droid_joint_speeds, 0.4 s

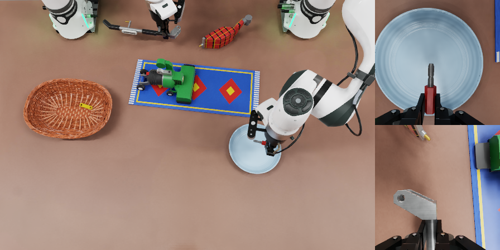R joints -18 -26 100 -147 52 146 -40, 99 -91 87, 1 9 -100, 99 -17 0, 17. L joints 2 30 -27 -110 24 135 63, 576 300 90, 1 6 -100, -97 24 1, 16. Camera 844 27 1039, -33 -2 -94, -2 100 -2

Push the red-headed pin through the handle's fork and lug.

[0.28, 0.06, -0.59, 0.17, -0.53, -0.68, -0.30, 1.00, 0.06, -0.01, -0.11, -0.07, -0.13, 0.11, 0.25, 1.00]
